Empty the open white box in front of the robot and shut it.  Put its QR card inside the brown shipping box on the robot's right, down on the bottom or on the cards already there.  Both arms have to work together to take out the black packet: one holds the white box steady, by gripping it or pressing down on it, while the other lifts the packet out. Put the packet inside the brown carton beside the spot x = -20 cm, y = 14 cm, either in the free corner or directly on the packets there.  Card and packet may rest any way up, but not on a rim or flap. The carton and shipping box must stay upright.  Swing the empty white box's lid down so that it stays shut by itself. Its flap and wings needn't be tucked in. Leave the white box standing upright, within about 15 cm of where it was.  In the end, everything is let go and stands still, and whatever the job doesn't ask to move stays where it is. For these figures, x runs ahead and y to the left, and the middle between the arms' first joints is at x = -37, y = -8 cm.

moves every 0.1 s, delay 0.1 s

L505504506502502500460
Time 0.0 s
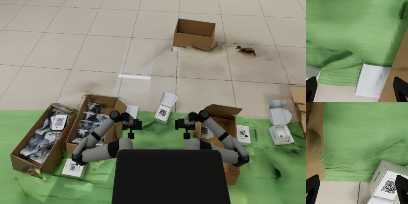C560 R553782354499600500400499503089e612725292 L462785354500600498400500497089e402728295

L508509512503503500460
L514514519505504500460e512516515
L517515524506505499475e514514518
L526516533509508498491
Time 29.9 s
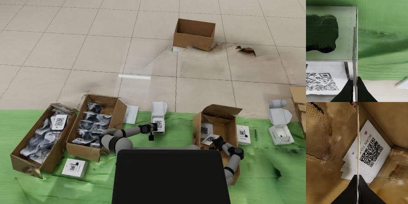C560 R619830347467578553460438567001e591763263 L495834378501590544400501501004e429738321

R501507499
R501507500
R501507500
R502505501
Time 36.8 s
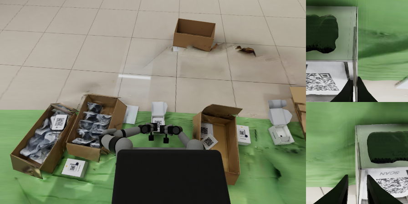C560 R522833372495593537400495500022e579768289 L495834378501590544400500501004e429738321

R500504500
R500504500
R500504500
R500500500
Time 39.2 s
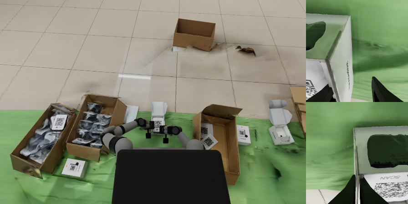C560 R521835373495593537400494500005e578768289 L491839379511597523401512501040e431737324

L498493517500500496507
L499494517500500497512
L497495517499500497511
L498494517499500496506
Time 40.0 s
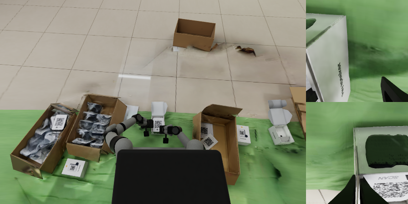C560 R521835373495593537400494500005e578768289 L489842381519597513402519500060e435738326

L502497513503499500500
L502497512503500500500
L502497511
L502497511
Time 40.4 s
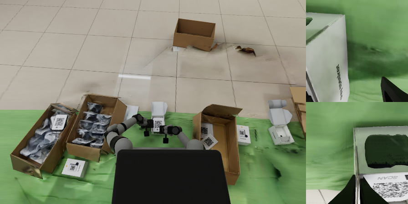C560 R521835373495593537400494500005e578768289 L489843382518597513402519500060e436739327

L502497511
L502498512
L503498512
L502497511
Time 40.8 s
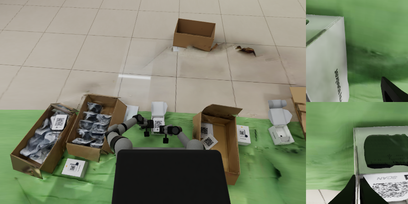C560 R521835373495593537400494500005e578768289 L489845381518597512402519500060e437740327

L502495511
L502493513
L502493513
L502493513
L502492513
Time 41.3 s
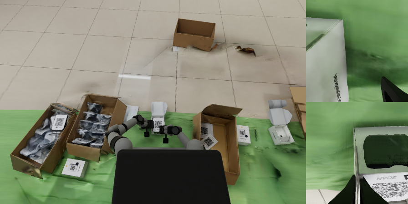C560 R521835373495593537400494500005e578768289 L490846381518598512402518500060e438741327

L502494510
L502496507
L502496505
L501497504
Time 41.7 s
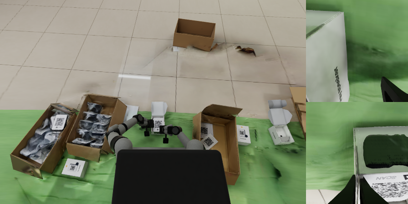C560 R521835373495593537400494500005e578768289 L490845383519597514402519501060e438741327

L500498503
hold
hold
hold
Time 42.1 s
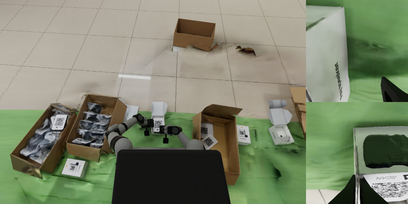C560 R521835373495593537400494500005e578768289 L490844384519597514402519501060e438740327

R498500500 L505500498499500500500
R497500501 L510500496
R497500501 L514499494
R495500500 L518497492
R496500500 L518493493
R495500500 L518490492499501497500
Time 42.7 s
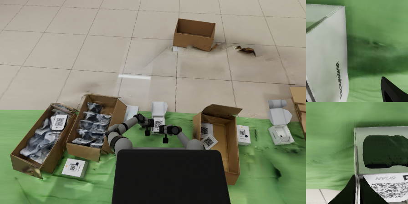C560 R521835373496593537400495501005e578768290 L490844384515598516401516499060e438740327

R495500500 L518487492498502496500
R495500500 L519486492498502495500
R495500500 L519486491499502493500
R495500499 L518486491499502492500
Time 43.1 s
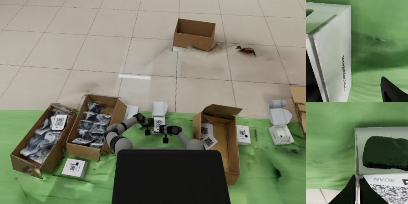C560 R521835373496593537400495501004e578768290 L491840384516597516401517498059e435738326

R495500499 L518486491499502491500
R495500499 L518486492499502491500
R495500499 L518486492499502491500
R495500499 L518487492498502491500
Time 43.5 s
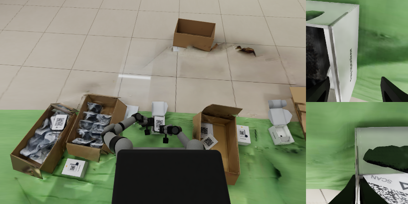C560 R521835373496593537400496501004e578768290 L491835383523596516403523499059e432736325

R496500499 L518488493498502490500
R496500500 L519489494499502489500
R497500500 L520490492499505490500
R497500499 L519492492498506491500
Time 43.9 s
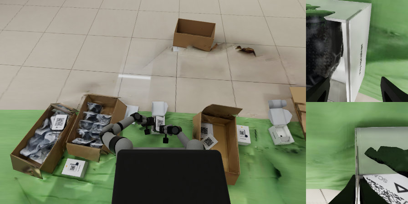C560 R521835373496593537400496501004e578768290 L494832383532593516405532499059e430735325

R498500499 L519495492498507493500
R498500500 L519497493498507495500
R498500500 L519497493498507496500
R498500500 L520496493498507495500
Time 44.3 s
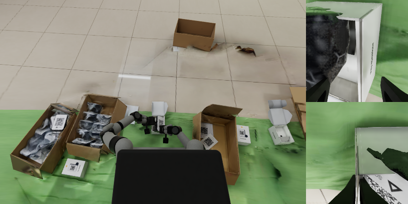C560 R521835373496593537400496501004e578768290 L496830383538592513408538505059e431735326

L519496493499505496500
R499500500 L517495493499503497500
L515494493499502497500
R498499500 L513493493499502498500
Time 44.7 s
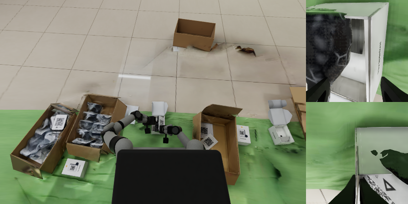C560 R521835373496593537400495501004e578768290 L499828383541590512409540509059e432735326

R497499500 L508493494
R497499501 L502494494
R497499500 L497495495
R498499500 L494499495
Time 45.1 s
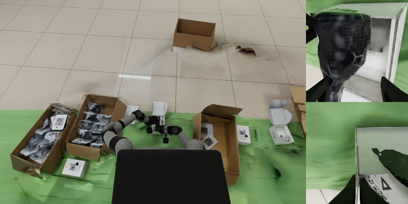C560 R521835373496593537400495501004e578768290 L504824382545589511411544510059e432734327

R498499500 L495500496498501501500
R497499500 L496500495498502501500
R497499500 L498497496498503501500
R497499500 L498497497
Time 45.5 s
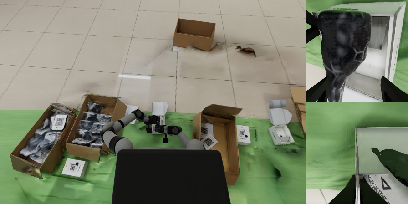C560 R521835373496593537400495501004e578768290 L503823382544589510410543511059e432733327

R497499500 L498498498499502500500e499502498
R498499500 L499501497499503499520e501504500
R498499500 L501503498498504499520
R498499500 L503503496498505499511
